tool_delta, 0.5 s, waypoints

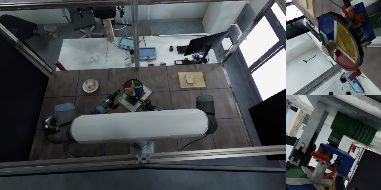R -17 1485 608, -78 -1 63, -57 44 -70, 42. L -247 1284 634, 42 41 81, -60 79 -9, 22. Camera 1651, 0 91 42, 100 0 0

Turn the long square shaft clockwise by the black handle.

R500500501501500413501 L500500500500500500499
